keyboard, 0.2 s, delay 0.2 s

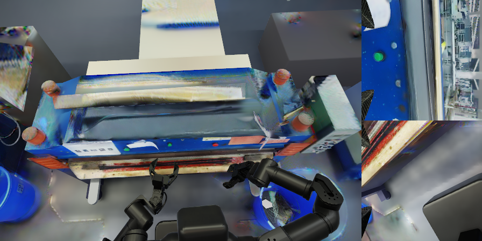R 241 1279 275, -47 88 1, -41 -21 -89, 88. L -93 1109 348, 15 26 95, 99 1 -16, 91. Camera 1450, -1 89 46, 100 1 0

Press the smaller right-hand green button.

esc
